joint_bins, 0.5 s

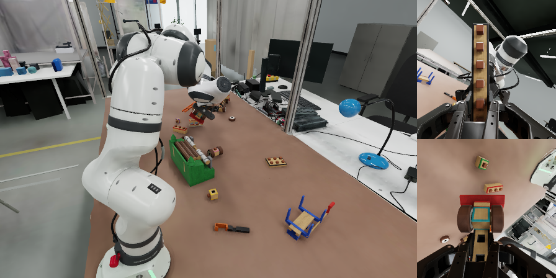R joints 39 22 15 -108 78 157 118, 426 100 237, 4 79 -61, -73 44 53, 32. L joints 2 37 -23 -107 -82 87 107, 460 88 292, -39 -89 22, -71 45 55, 32. Camera 53 -936 716, 30 79 -53, 93 -36 0

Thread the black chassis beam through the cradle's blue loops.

129 127 128 127 128 129 127 138 129 128 127 128 129 129 128 1
